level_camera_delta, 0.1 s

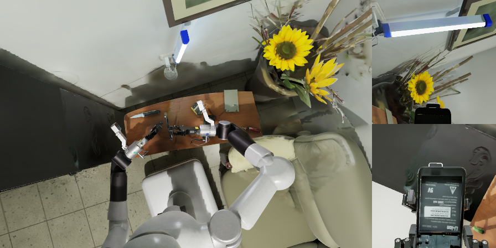R -85 1168 60, -100 -8 1, -7 92 38, 61. L -144 1150 78, 74 -18 65, 6 -94 -33, 69. Camera 1308, -1 100 8, 100 1 0

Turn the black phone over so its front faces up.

R502499497495501500486 L498501507500500502500
